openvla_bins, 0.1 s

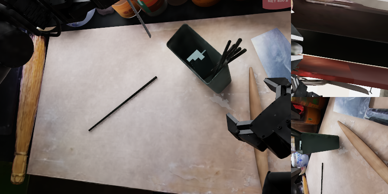R 187 8 548, -21 -36 91, -71 69 11, 81. L -53 -195 540, 89 -5 -45, -14 92 -37, 25. Camera 735, -37 -25 -89

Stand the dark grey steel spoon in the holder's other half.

128 128 128 128 128 128 196 137 128 124 128 128 128 0
